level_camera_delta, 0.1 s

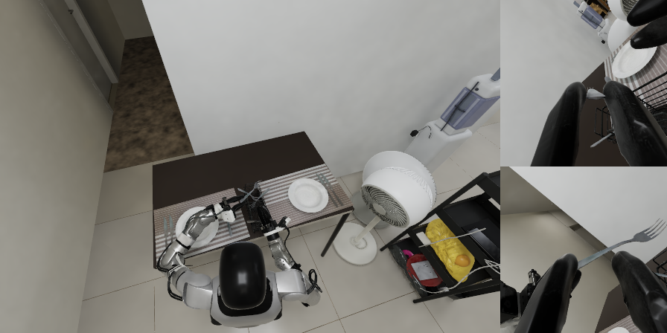R 23 814 422, -36 -40 84, 38 76 53, 28. L -54 794 449, 86 7 50, 25 81 -54, 13. Camera 1061, -2 79 62, 100 3 0

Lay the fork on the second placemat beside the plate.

R495501501493500503501 L503509496514500500487
